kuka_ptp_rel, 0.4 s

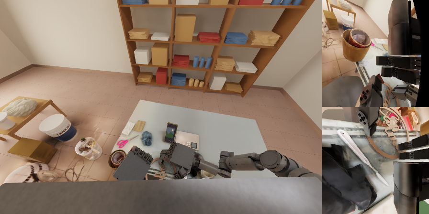R joints 139 -81 -58 43 -93 -67 8, 223 -71 24, -15 11 -98, -94 -33 11, 91, tips -105 -30 155, -156 -124 149, -136 -147 147, -51 -80 43, -34 -101 43. L joints -86 -79 -2 93 101 -59 111, 217 125 122, 32 31 -89, 93 9 36, 13, tips -108 64 135, -105 82 127, -75 91 131, -47 84 41, -28 103 40. Torso joints 28. Base. Camera 35 -1 807, 68 0 -74, -2 -100 -1

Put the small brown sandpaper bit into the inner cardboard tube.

R: PTP_REL {A1 -0.63, A2 -0.63, A3 -0.44, A4 -2.00, A5 0.03, A6 -0.54, A7 1.25}
R: GRIP(89.0)
L: PTP_REL {A1 -1.44, A2 1.53, A3 0.41, A4 7.41, A5 -4.98, A6 0.50, A7 6.93}
L: GRIP(10.9)
